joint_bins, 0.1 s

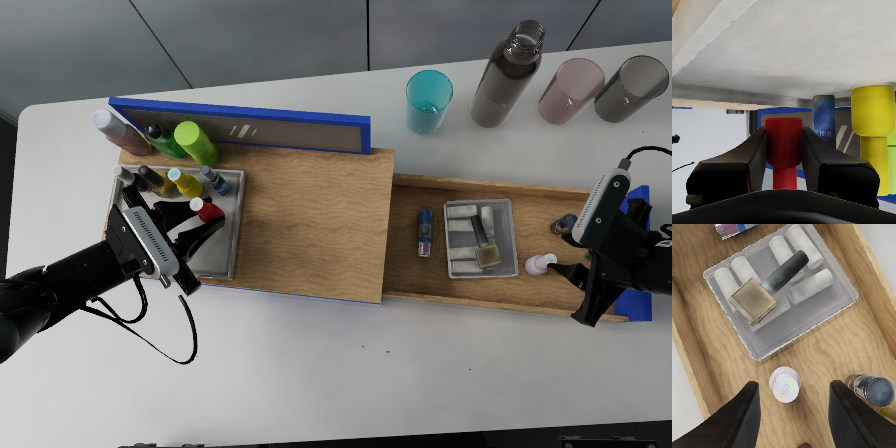R joints -9 88 -41 38 41 -97, 287 -262 120, 26 37 -89, 85 -53 2, 37. L joints 19 106 -40 88 -59 -31, 358 210 157, 51 -74 -44, 83 56 1, 25. Camera 196 -1 780, 22 6 -97, -4 -100 -7

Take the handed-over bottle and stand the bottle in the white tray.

128 128 128 129 128 127 98 128 128 129 128 128 128 54
